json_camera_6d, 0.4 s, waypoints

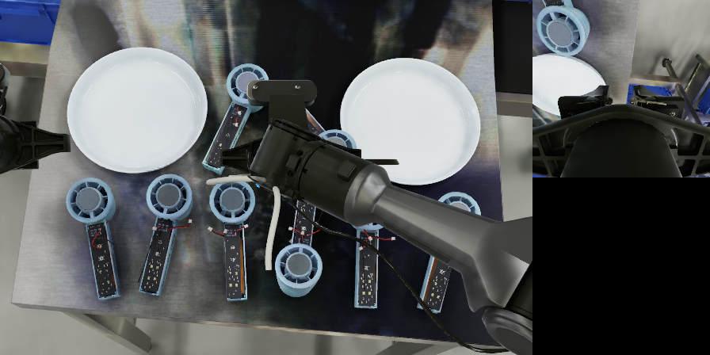R 33 -26 838, 6 -4 100, -100 0 6, 0. L -305 -36 798, -3 -1 100, -100 3 -3, 29. Camera 859, 1 -35 -94
{"right": {"position": [0.033, -0.026, 0.838], "rotation": [-0.003, 0.999, 0.038, -0.998, -0.005, 0.061], "gripper": 0.000}, "left": {"position": [-0.305, -0.036, 0.798], "rotation": [0.032, 0.999, 0.008, -0.999, 0.032, -0.026], "gripper": 0.029}}

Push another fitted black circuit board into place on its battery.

{"right": {"position": [0.027, -0.098, 0.860], "rotation": [0.437, 0.899, 0.010, -0.886, 0.433, -0.169], "gripper": 0.046}, "left": {"position": [-0.305, -0.036, 0.798], "rotation": [0.030, 1.000, 0.006, -0.999, 0.031, -0.027], "gripper": 0.029}}
